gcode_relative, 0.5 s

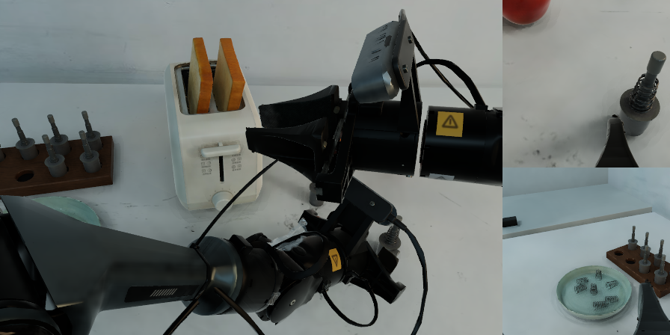R 320 6 278, 34 92 -17, 94 -35 -1, 29. L 351 -146 65, 54 -68 -50, -78 -62 0, 47. Camera 19 29 507, 73 -2 -68, -1 -100 2

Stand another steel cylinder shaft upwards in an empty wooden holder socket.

T1 G91 G1 X0.0 Y-0.1 Z-0.3 A0.0 B0.0 C0.0 S29.6
T2 G91 G1 X18.5 Y-18.3 Z-20.1 A0.0 B0.0 C0.0 S47.8
